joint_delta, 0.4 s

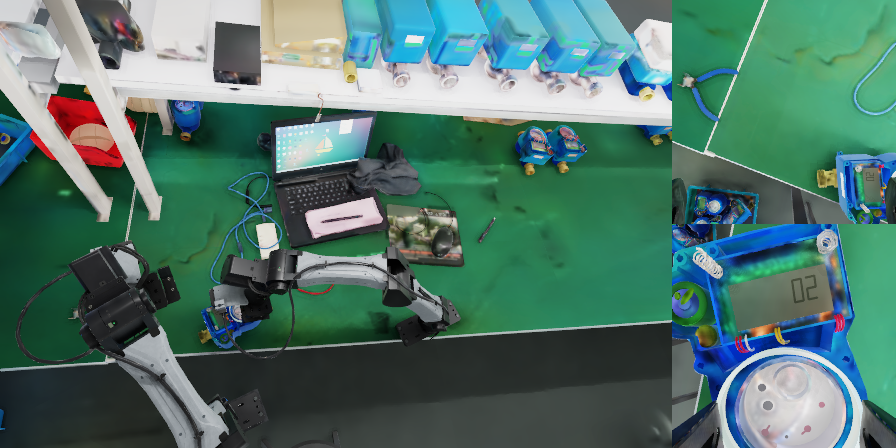R joints 63 132 123 -61 -7 -19, 225 172 124, 5 36 -93, 99 -13 0, 68. L joints 13 76 99 -83 5 11, 275 358 325, 49 2 -87, 2 -100 -1, 98. Camera -47 223 1095, 36 -34 -87, -43 -89 17

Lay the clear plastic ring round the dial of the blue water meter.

R500497484509507511494
